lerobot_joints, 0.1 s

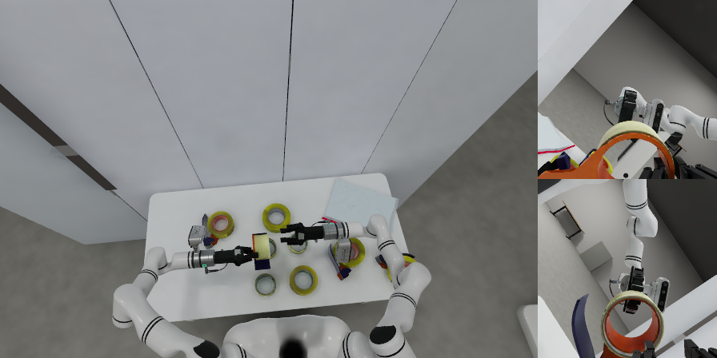R joints 39 88 -116 -50 -25 -81 12, 353 -12 355, 0 100 3, 52 -2 85, 31. L joints -39 -62 159 65 -16 83 -91, 297 90 359, 1 -100 -3, -71 -3 70, 9. Camera 59 47 1397, 45 -2 -90, -8 -100 -2
{"right_j1.pos": 39.2, "right_j2.pos": 88.4, "right_j3.pos": -116.5, "right_j4.pos": -49.6, "right_j5.pos": -24.7, "right_j6.pos": -80.7, "right_j7.pos": 12.0, "right_grip.pos": 50, "left_j1.pos": -38.6, "left_j2.pos": -61.6, "left_j3.pos": 159.3, "left_j4.pos": 65.4, "left_j5.pos": -16.0, "left_j6.pos": 82.5, "left_j7.pos": -91.0, "left_grip.pos": 14}

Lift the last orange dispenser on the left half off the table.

{"right_j1.pos": 39.3, "right_j2.pos": 88.4, "right_j3.pos": -116.4, "right_j4.pos": -49.9, "right_j5.pos": -24.8, "right_j6.pos": -80.6, "right_j7.pos": 12.0, "right_grip.pos": 48, "left_j1.pos": -38.8, "left_j2.pos": -61.9, "left_j3.pos": 159.3, "left_j4.pos": 65.1, "left_j5.pos": -16.1, "left_j6.pos": 82.8, "left_j7.pos": -91.0, "left_grip.pos": 0}
